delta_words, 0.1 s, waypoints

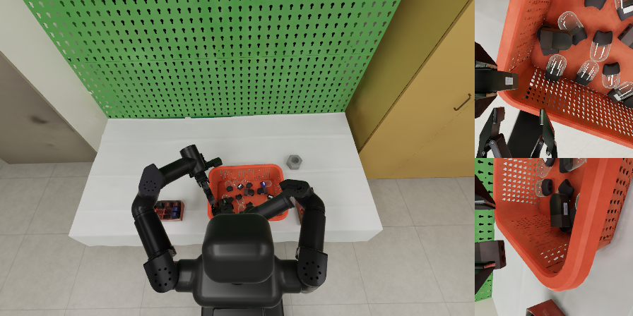R -125 1211 462, -36 64 68, -91 -8 -41, 53. L -181 1189 512, 28 83 -49, 40 -56 -73, 22. Camera 1403, -2 85 53, 100 2 0

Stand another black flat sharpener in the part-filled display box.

R right 2 down 7 away 8 tipnear 9 cw 10 tipleft 4 open 1 L left 48 up 2 near 3 tipaway 4 cw 3 tipleft 1 close 22
